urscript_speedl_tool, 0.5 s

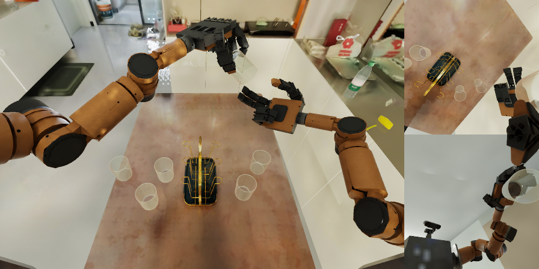R 236 422 613, -60 -80 0, 80 -60 -7, 106, tips -93 -59 160, -143 -171 150, -120 -193 146, -37 -90 42, -19 -109 36. L 109 325 617, 45 89 -12, 18 4 98, 45, tips -94 68 154, -121 144 143, -79 143 150, -37 91 43, -18 109 35. Base. Head 0 49. Camera 799, 1 74 67, 100 -2 0

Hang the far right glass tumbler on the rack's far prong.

speedl(in_tool([0.053, -0.093, -0.089, 0.94, 0.52, -0.23]), a=5) # right
rq_move(76) # right
set_thumb([0.000, 0.000, 0.000]) # right
set_index([0.000, 0.000, 0.000]) # right
set_middle([0.000, 0.000, 0.000]) # right
set_ring([0.000, 0.000, 0.000]) # right
set_little([0.000, 0.000, 0.000]) # right
speedl(in_tool([0.000, 0.000, 0.000, 0.00, 0.00, 0.00]), a=5) # left
rq_move(187) # left
set_thumb([0.000, 0.000, 0.000]) # left
set_index([0.000, 0.000, 0.000]) # left
set_middle([0.000, 0.000, 0.000]) # left
set_ring([0.000, 0.000, 0.000]) # left
set_little([0.000, 0.000, 0.000]) # left
set_base([0.000, 0.000, 0.002])
set_head([0.00, 0.00])
